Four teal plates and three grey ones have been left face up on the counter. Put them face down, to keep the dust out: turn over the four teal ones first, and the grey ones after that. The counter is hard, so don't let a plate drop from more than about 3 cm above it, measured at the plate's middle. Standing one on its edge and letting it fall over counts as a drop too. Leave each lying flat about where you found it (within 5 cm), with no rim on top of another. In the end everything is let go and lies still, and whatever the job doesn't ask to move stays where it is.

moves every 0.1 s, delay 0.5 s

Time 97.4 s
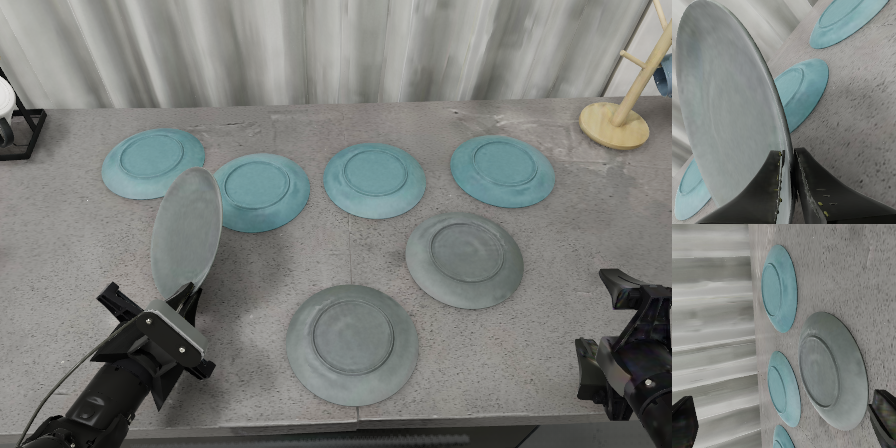C551 R574625321502540592501592460098 L454640338529520594574558465003

L503483500482499427497
L503488500479499428497
L504490499478499430497
L506490499478499431497
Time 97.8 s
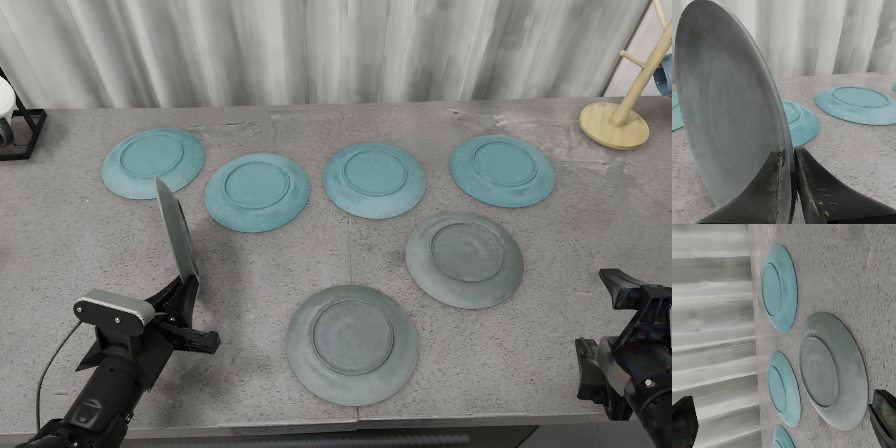C551 R574625321502540592501592460098 L453635339528509595595481474003

L507490499486500454497
L507489499494501476497
L507489499501502493497
L507489499503503498497
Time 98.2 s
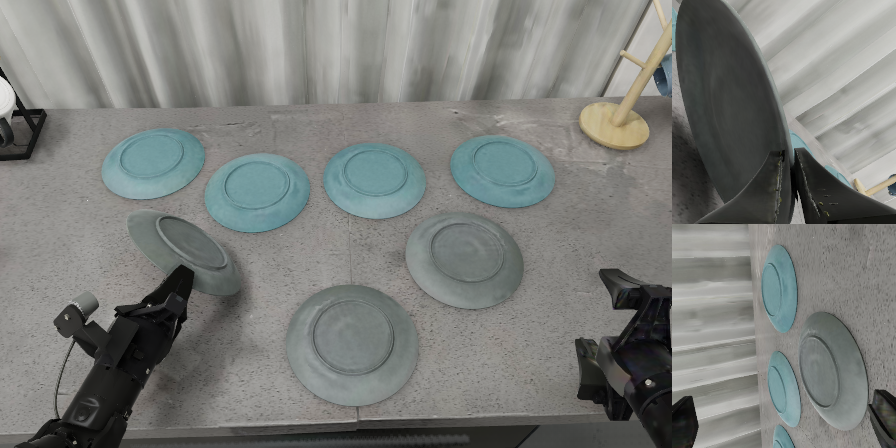C551 R574625321502540592501592460098 L452634340526507596550414493003

L507489498503503499497
L507489498503503499497
L507490499504502500497
L505491500504502500497
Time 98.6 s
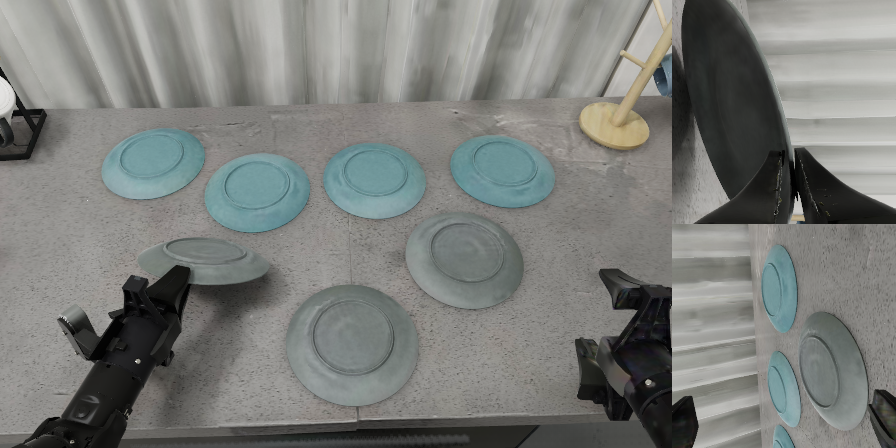C551 R574625321502540592501592460098 L452634340526511596503401510003

L503491500504501500497
L501492501503501500497
L500493501
L500493501
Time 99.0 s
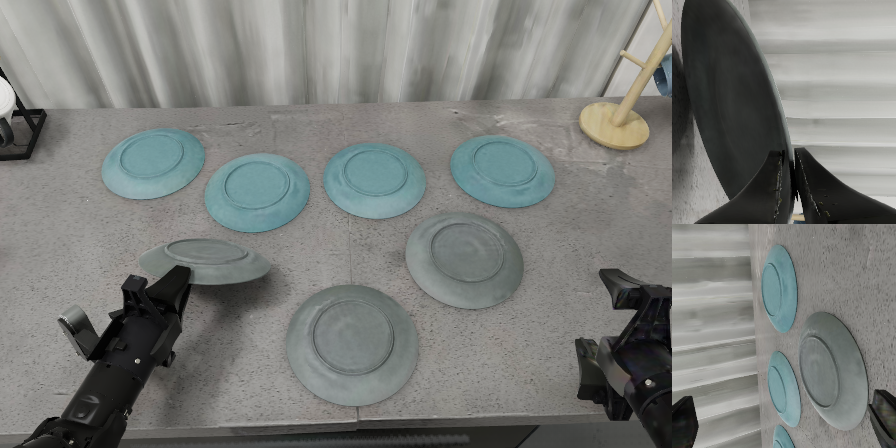C551 R574625321502540592501592460098 L452634340527511596501401511003

L498494501
L498494501
L498494501
L496500492497499501540
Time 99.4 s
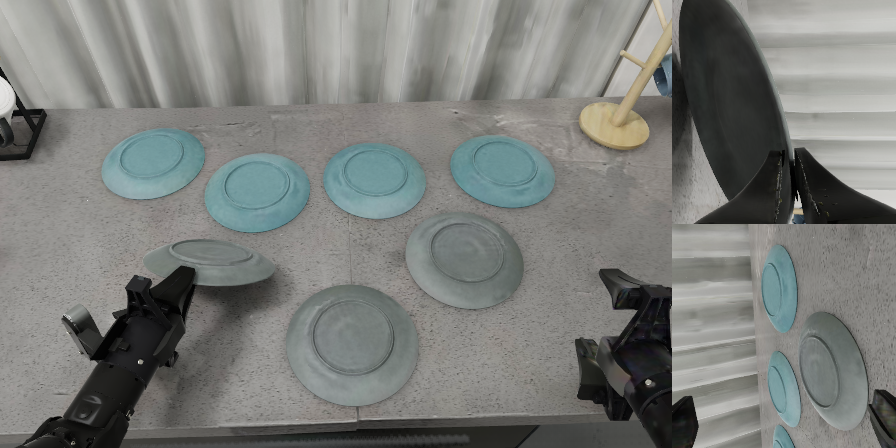C551 R574625321502540592501592460098 L454633339529511595502401510003

L494505484492499503540
L494516484485499505540
L494528488480499507540
L497533496476499508540
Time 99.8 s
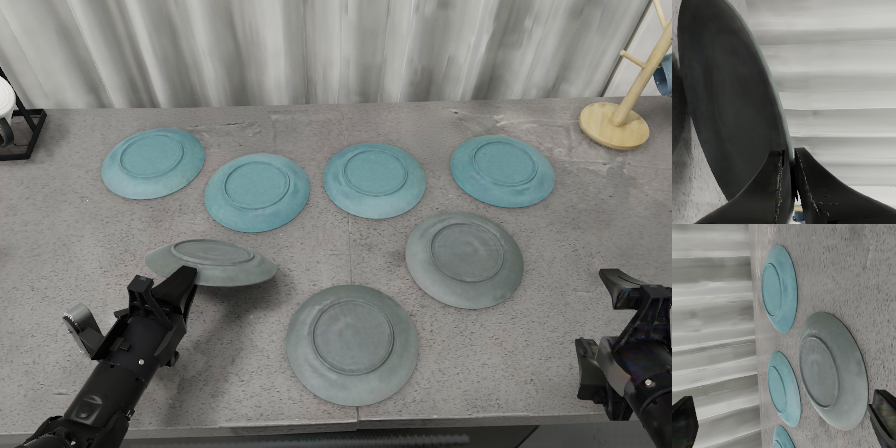C551 R574625321502540592501592460098 L454633339529511595503401510003

L499531502475499508533
L500529506476500508517
L501531506476500508505
L500532503474500508500
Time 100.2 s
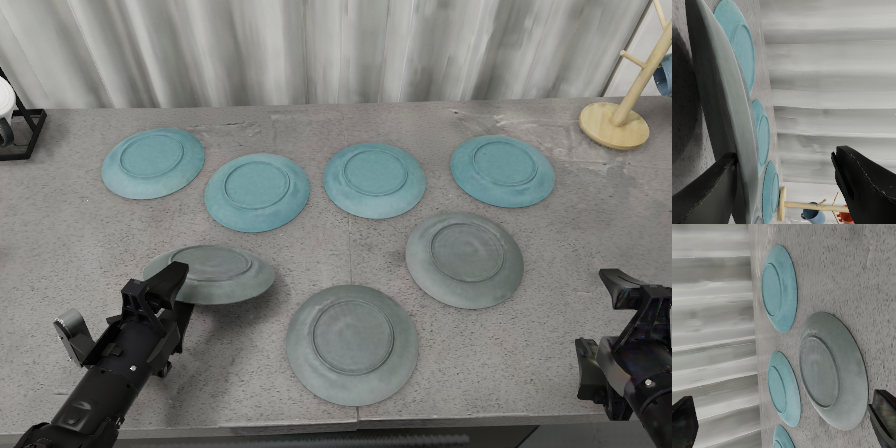C551 R574625321502540592501592460098 L453634335529520594505402519056

L499530500473500509500
L497522492477499507500
L494516486481499506500
L491506477488499505500
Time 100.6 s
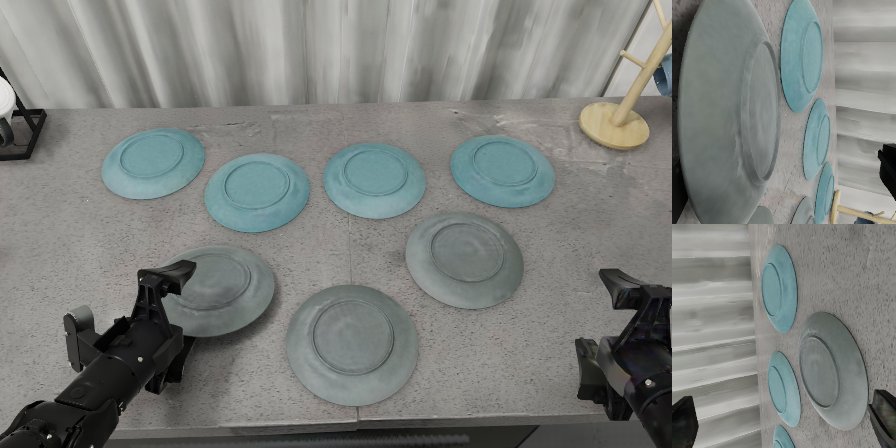C551 R574625321502540592501592460098 L453643335526545585512411544097

L490496470493500503500
L490485470496500502500
L490484471495500502500
L477482477500495500500
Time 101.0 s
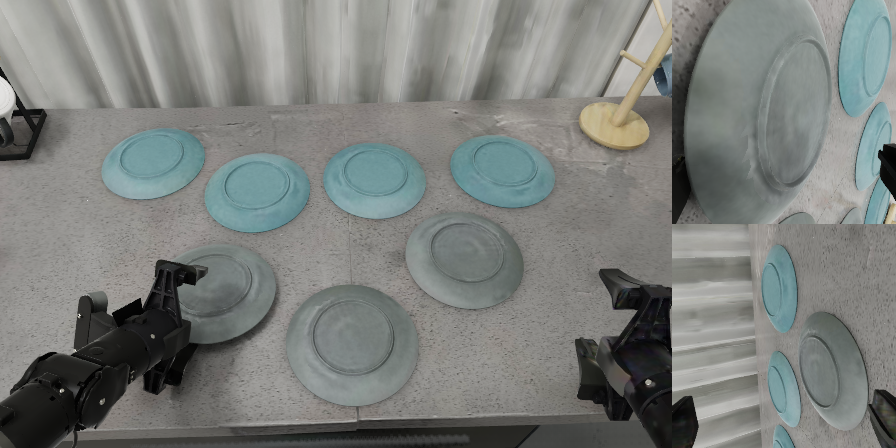C551 R574625321502540592501592460098 L453649335522566571518425564097

L465476483507490499500
L456474486512486498500
L453479485512485498500
L455485485511485499500
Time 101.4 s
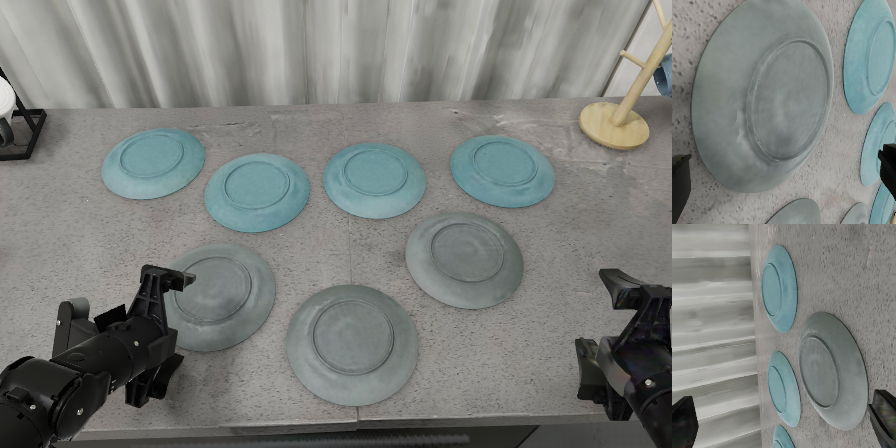C551 R574625321502540592501592460098 L451644329521569569519427566097

L461491486509487500500
L469496488507489500500
L480502493503493501500
L483506495501493501500
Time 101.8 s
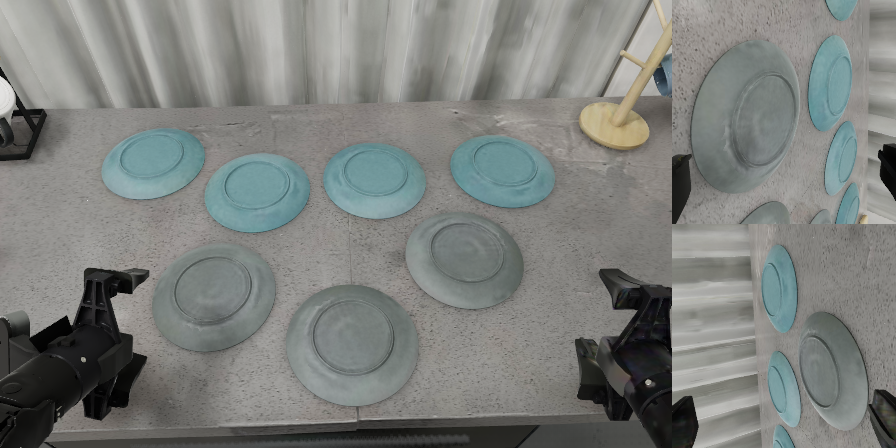C551 R574625321502540592501592460098 L440632324514559580510419558097

L484508495500493501500
L484508495500493501500
L486509496500495501500
L488509497499496501500
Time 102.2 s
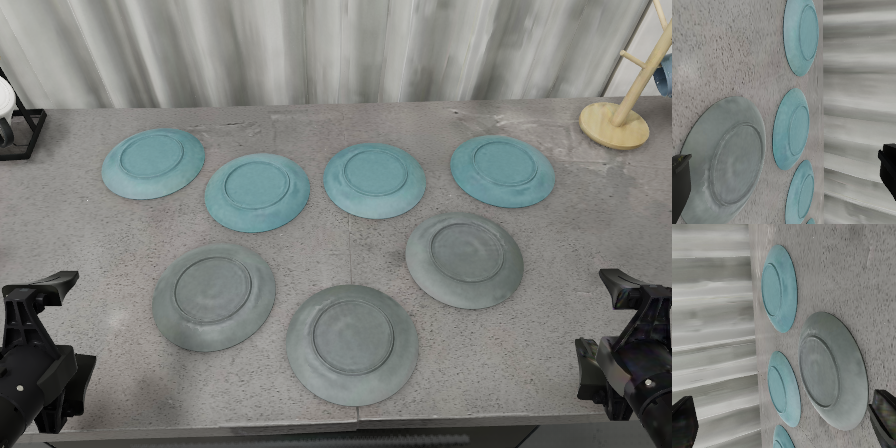C551 R574625321502540592501592460098 L428624319502546589501411546097

L490510498499497501500
L491510498498497500500
L492511499498497500500
L492511499498497500500
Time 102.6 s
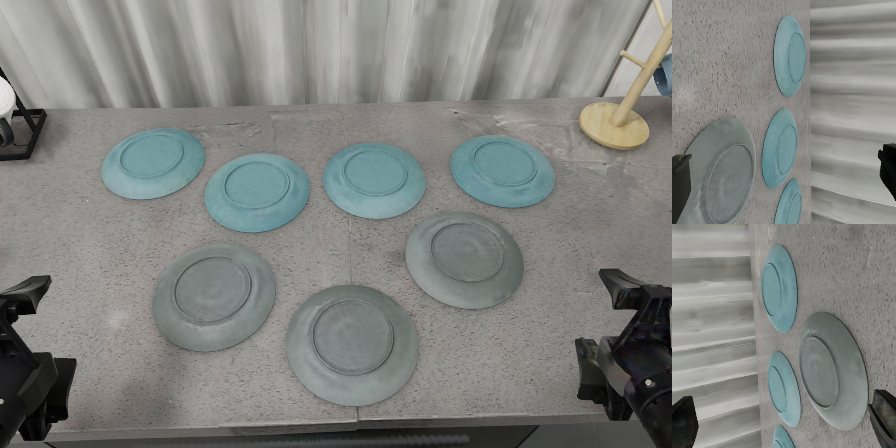C551 R574625321502540592501592460098 L423623317495542591498409542097

L494512500498498500500
L497512501497499500500
L499512502496499500500
L499512502496500500500
